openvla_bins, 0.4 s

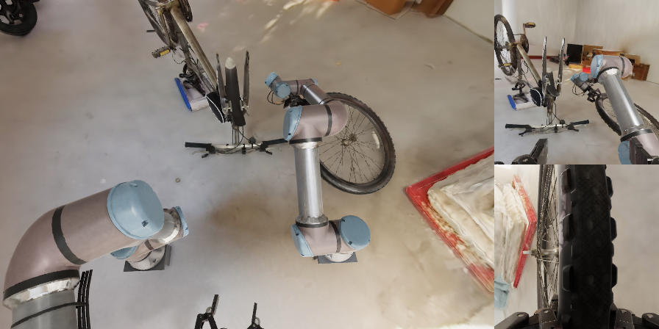R 359 -300 1313, 77 49 41, -56 19 81, 50. L -25 318 527, 20 -66 72, 98 11 -16, 87. Camera 1198, 1 -50 -87

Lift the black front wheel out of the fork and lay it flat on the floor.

123 135 145 124 133 124 28 128 128 128 128 128 128 255
